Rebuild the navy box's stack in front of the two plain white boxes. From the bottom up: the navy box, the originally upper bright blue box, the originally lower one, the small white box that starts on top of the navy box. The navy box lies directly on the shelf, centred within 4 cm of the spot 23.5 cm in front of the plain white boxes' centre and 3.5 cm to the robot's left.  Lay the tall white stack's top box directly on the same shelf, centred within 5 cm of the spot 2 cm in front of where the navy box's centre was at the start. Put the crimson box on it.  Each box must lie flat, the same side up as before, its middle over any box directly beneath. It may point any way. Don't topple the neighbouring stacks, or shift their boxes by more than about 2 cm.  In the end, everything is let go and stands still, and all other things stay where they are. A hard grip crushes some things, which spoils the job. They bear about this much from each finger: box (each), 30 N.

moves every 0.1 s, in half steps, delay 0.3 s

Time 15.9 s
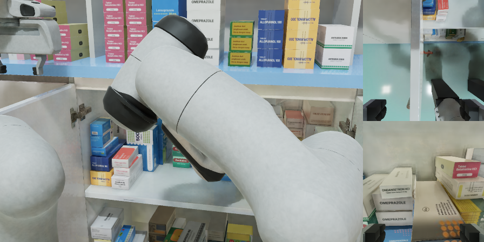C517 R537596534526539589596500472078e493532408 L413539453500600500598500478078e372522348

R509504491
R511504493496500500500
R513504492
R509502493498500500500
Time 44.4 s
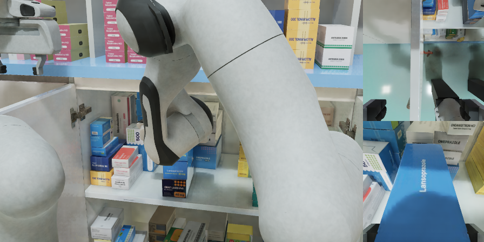C517 R501605512508577563599499488076e505503395 L413539453500600500598500478078e372522348

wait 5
R498524484
R496546468
R492556453
R492548453504500500500
R511510452510504499500
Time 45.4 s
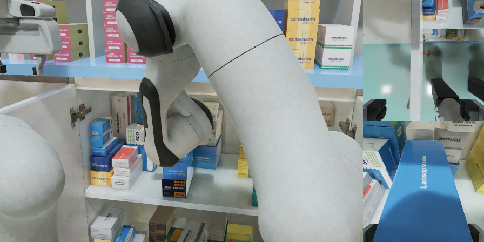C517 R501608510508578562599499489077e505503395 L413539453500600500598500478078e372522348

R531484454516508498500
R562452465522512495500
R580438479524514495500
R580420513528510495500
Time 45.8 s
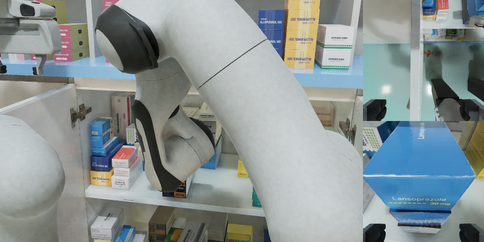C517 R500616501508576564599500488077e498507392 L413539453500600500598500478078e372522348

R567414537532504494500
R550418565533502492500
R541430576533500490500
R521464580523500493500
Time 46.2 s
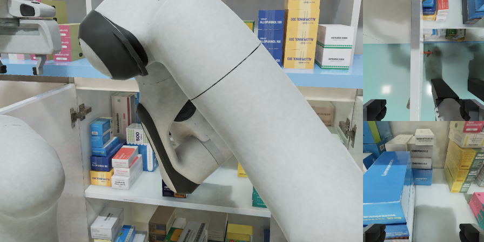C517 R515604497515564575598500480077e493506384 L413539453500600500598500478078e372522348

R513490575516498496500
R505502574512498499500
R504498550510498499500
R502504550508500499500
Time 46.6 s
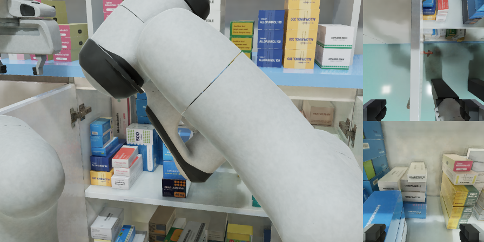C517 R524590513519545587598499479077e490514391 L413539453500600500598500478078e372522348

R499508557510498499500
R501512576512498499500
R505510556508500499500
R502504550508498499500
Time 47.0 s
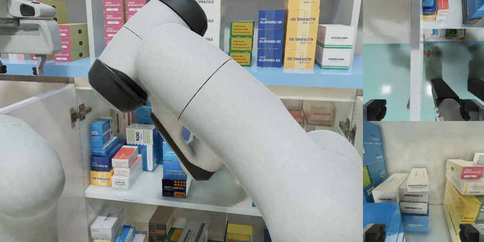C517 R525590524518540590598500481077e491522399 L413539453500600500598500478078e372522348

R500500554510498499500
R506506566510498497500
R507510558508496497500
R501500542508496499500
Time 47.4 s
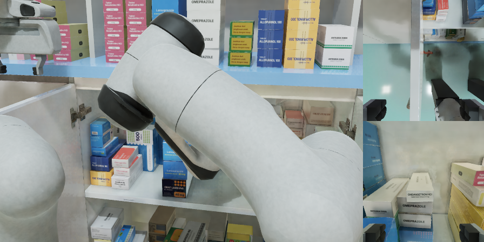C517 R526592536517534592598500481077e491532407 L413539453500600500598500478078e372522348

R500498530506498499500
R501502524506498499500
R501500522
R500496520
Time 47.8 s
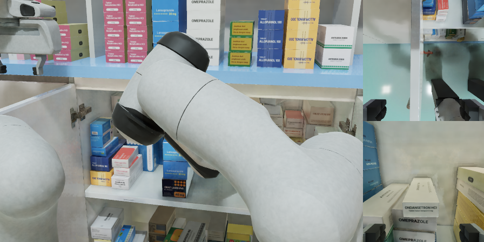C517 R528593546516529594599500483077e495540413 L413539453500600500598500478078e372522348

R500500516504498500500
R500500516
R498502516
R500498516504498500500
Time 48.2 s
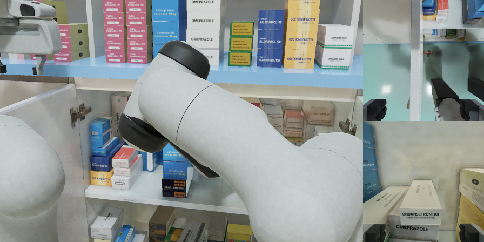C517 R529593550515527595599500484077e496544416 L413539453500600500598500478078e372522348

R499496510
R496502504
R496500498
R496496500
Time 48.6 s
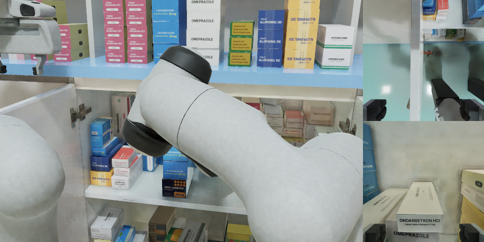C517 R529594553515525596599500485077e497547417 L413539453500600500598500478078e372522348

R496498500
hold
hold
hold
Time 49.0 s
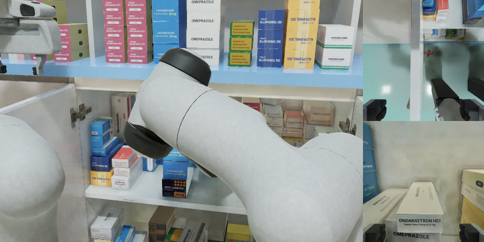C517 R529594553515525596599500485077e497548418 L413539453500600500598500478078e372522348

hold
hold
hold
hold
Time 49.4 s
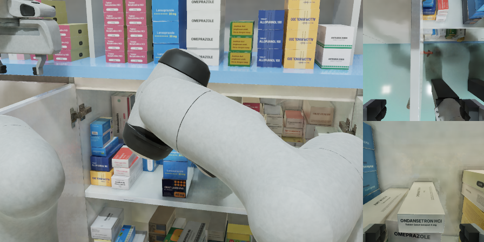C517 R529594553514524596599500485077e497548418 L413539453500600500598500478078e372522348

hold
R503504522
R503510540500498500500
R503510540
R506506532500496500493
R503500524498498500493
R501500526
R503502522500500500505
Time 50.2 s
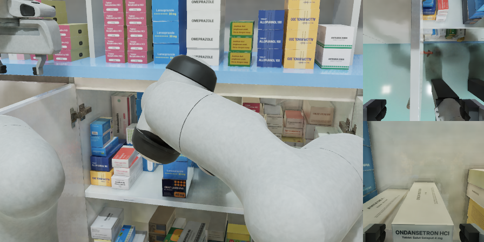C517 R529595559514524596599500486075e501552421 L413539453500600500598500478078e372522348

R502502516
R501500508500500500483
R500498504500500500483
hold
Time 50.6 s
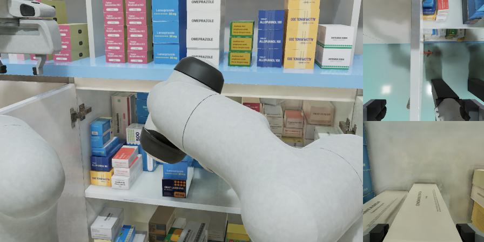C517 R530595563513525596599500486070e504553423 L413539453500600500598500478078e372522348

hold
hold
hold
R499490494
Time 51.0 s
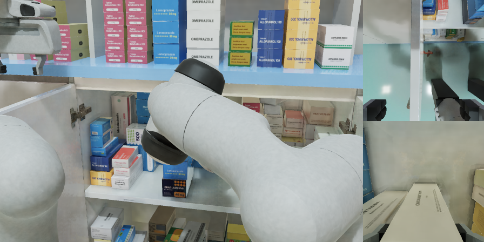C517 R530596564513524596599500486055e505553424 L413539453500600500598500478078e372522348

R499480488
R499484490
R497494494
R500504498
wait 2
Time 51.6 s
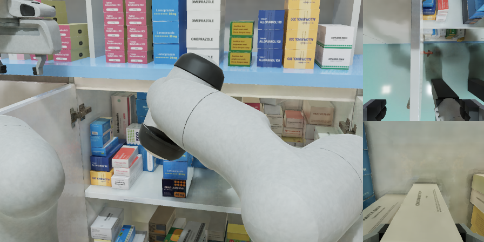C517 R529593563513524596599500486055e504551423 L413539453500600500598500478078e372522348

hold
R489498471
R479494444500504500500
R473492423500506500500
R471492423498506500500
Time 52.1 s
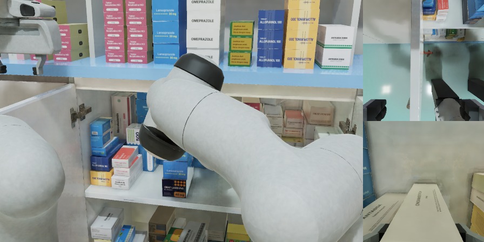C517 R529593562513524596599500487055e502550422 L413539453500600500598500478078e372522348

R478494434498504500500
R481492438498504500500
R472490437498504500500
R468492435496504500500
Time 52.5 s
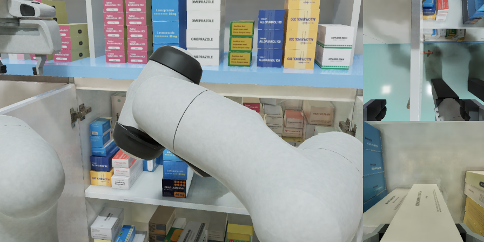C517 R523592549515525596599500484055e492546412 L413539453500600500598500478078e372522348

R469490437494504501500
R467490441492504501500
R465490444492504501500
R459492442488502501500
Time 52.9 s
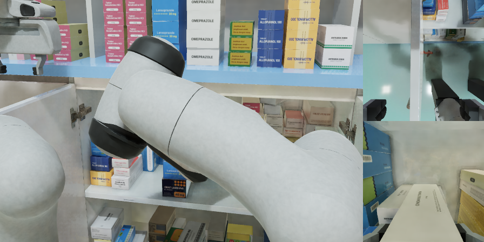C517 R517591536517527595598500482055e484540402 L413539453500600500598500478078e372522348

R455492445486498502500
R463490456486496502500
R470492471484494502500
R469498479482490502500
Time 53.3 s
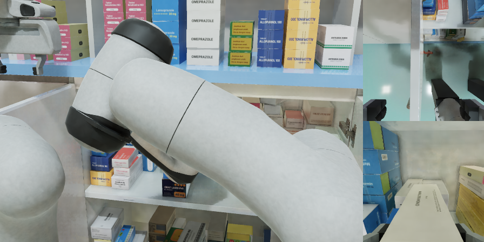C517 R509589525518534592598500481055e480532391 L413539453500600500598500478078e372522348

R480512486488492501500
R495524493494498501500
R502534498
R498524498
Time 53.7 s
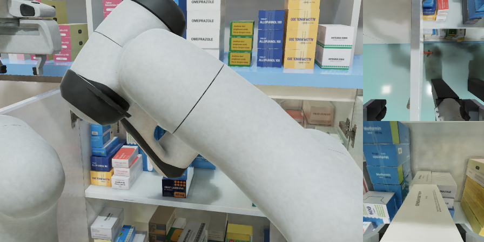C517 R501588519512544589599500486055e483521386 L413539453500600500598500478078e372522348

R498514498
R498516496
R498518496
R498518496
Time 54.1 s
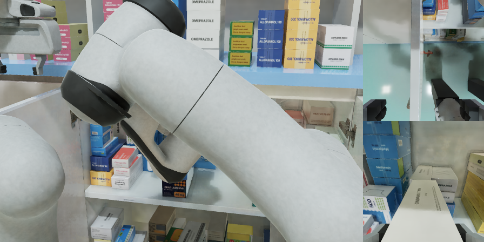C517 R501593518512545588599500486055e482522386 L413539453500600500598500478078e372522348

R500518496
R500514496
R500506498498500500518
R498502500498500500518
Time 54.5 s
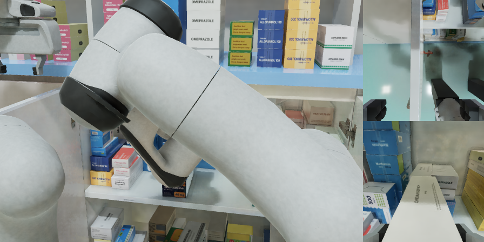C517 R501595517512545588599500486055e482524387 L413539453500600500598500478078e372522348

R498500500498500500510e498502498
hold
hold
hold
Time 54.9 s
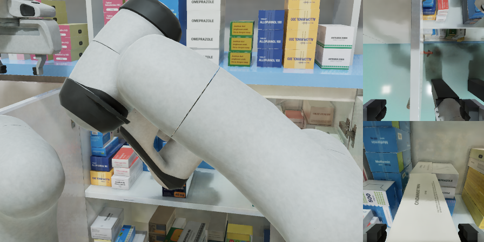C517 R501597517512546588599500487073e481525387 L413539453500600500598500478078e372522348

hold
hold
hold
hold
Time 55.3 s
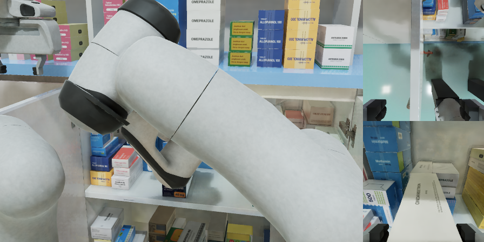C517 R501597517512546588599500487071e481525387 L413539453500600500598500478078e372522348

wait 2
R500474500
R500446500
R513444494500502500500
R529464489502506500500
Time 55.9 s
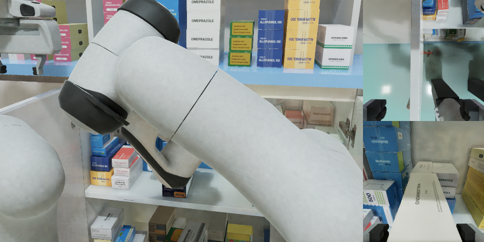C517 R501596517512546588599500487071e481524386 L413539453500600500598500478078e372522348

R553492486504510500500
R563498485508512499500
R563498485508512499500
R561498485508512497500
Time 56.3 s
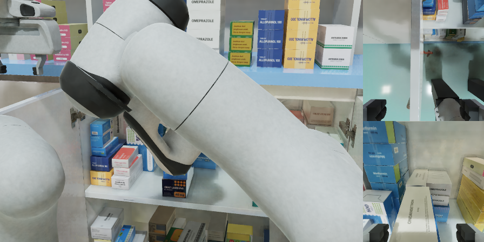C517 R506587516515545588599500483071e483519383 L413539453500600500598500478078e372522348

R563498487506514497500
R569496486508514499500
R570496496510514499508
R571496504510514497508
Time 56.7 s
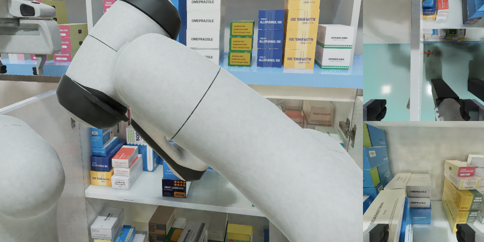C517 R519587513524540588596499473071e481522384 L413539453500600500598500478078e372522348

R570494512511514495505
R566492516511512495500
R565494523513514494500
R566494527513514494500
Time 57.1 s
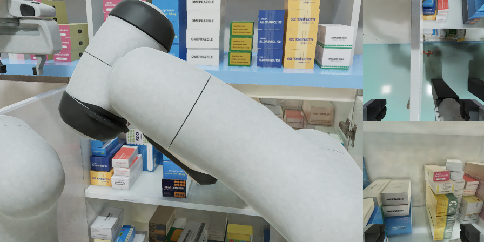C517 R535585512535534587593500463078e480528387 L413539453500600500598500478078e372522348

R564494529513514492500
R564494529513512494500
R564494531513512494500
R561496539513510494500
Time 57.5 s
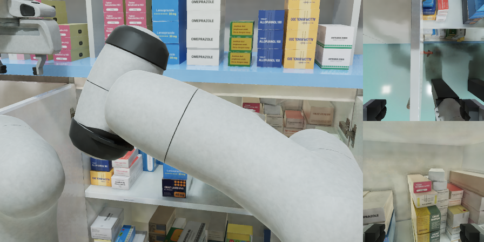C517 R549584516545524586588500453078e479538393 L413539453500600500598500478078e372522348

R556494546513506494500
R552494548513504494500
R552492552514504496500
R547494557514502496500
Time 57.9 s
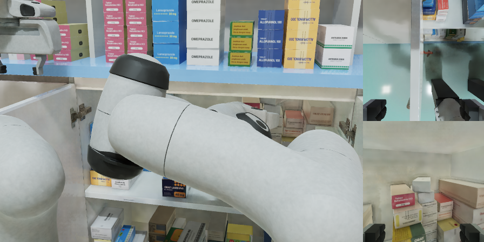C517 R562582523553514584584501446078e482550402 L413539453500600500598500478078e372522348

R543496559512502497500
R537492562508506499500
R525490561504506502500
R515490557502506502500
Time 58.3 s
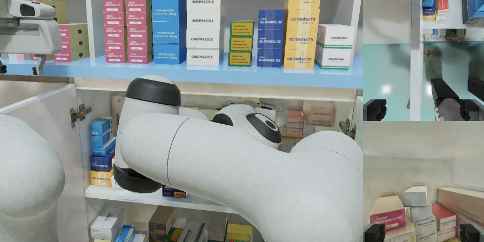C517 R572580533555504583583504445078e489561411 L413539453500600500598500478078e372522348

R515492543
R516498534500504500500
R509498529
R507496523
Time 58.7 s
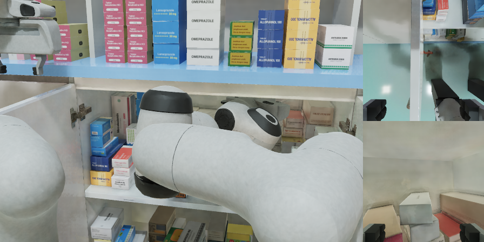C517 R577578545558502581581506442078e496567417 L413539453500600500598500478078e372522348

R506498517500502502500
R510500515
R506498515
R506498515500502500500
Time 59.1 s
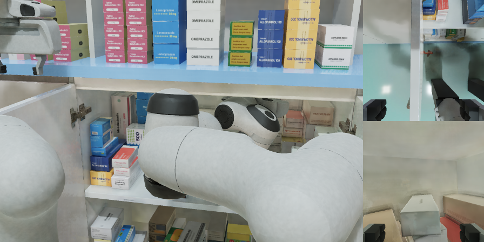C517 R578577550559502581580506441078e499569420 L413539453500600500598500478078e372522348

R508500515
R505500511500502502500
R507502505
R506500499
